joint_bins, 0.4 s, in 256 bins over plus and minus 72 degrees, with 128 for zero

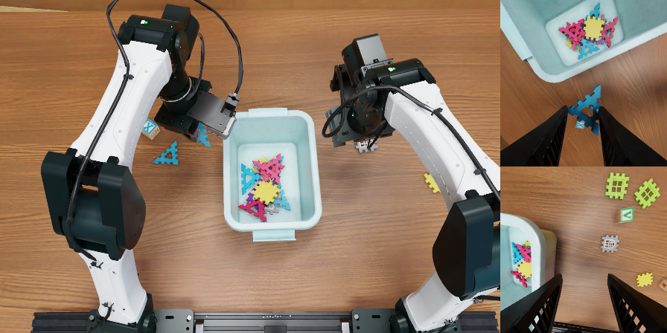R joints 16 103 84 -62 0 3, 357 -155 139, 15 3 -99, 21 -98 0, 59. L joints -12 116 107 -83 10 101, 359 141 165, -8 -17 -98, -92 40 1, 41. Camera 13 33 896, 34 1 -94, 0 -100 -1

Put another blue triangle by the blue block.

158 142 150 105 129 156 184 150 137 106 154 133 137 91
